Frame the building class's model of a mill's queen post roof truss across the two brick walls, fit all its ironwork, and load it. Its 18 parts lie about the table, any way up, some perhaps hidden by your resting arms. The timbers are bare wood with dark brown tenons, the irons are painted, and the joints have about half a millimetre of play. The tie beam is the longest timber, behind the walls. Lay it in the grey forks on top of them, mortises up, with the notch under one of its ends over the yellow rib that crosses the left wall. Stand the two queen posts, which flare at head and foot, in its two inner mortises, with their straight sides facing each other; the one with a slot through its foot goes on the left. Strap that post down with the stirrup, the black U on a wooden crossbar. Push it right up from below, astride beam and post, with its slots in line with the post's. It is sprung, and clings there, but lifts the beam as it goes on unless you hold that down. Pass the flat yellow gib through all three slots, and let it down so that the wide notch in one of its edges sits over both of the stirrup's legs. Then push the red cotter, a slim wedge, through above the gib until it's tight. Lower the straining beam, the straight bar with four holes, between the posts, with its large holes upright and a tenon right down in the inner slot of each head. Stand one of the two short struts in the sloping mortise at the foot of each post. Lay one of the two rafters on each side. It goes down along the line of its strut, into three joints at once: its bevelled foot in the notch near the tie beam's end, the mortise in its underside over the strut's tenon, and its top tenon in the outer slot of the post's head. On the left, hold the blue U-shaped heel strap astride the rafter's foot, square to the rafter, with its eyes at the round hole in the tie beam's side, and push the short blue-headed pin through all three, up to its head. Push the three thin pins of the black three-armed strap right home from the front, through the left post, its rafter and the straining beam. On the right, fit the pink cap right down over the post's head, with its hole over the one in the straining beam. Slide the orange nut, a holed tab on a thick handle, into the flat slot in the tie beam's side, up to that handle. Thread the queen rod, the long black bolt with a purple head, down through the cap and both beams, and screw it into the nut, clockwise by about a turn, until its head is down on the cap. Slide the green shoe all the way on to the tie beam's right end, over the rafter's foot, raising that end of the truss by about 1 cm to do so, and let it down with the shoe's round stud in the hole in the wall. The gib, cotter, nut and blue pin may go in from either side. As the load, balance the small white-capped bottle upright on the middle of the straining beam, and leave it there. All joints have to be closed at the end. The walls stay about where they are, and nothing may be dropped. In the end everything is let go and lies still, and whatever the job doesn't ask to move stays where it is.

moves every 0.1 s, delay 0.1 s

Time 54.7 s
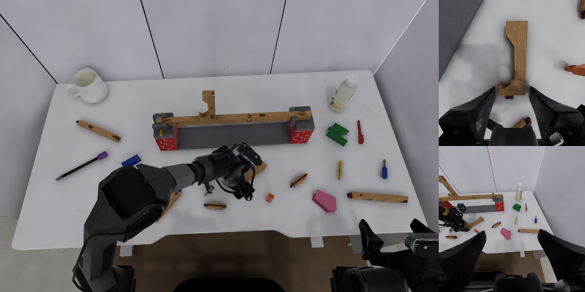C563 R582647281496549587600503502100 L510708322514598512564500423064

L503501503
L503500503
L503500503
L503501503
L502501502
hold
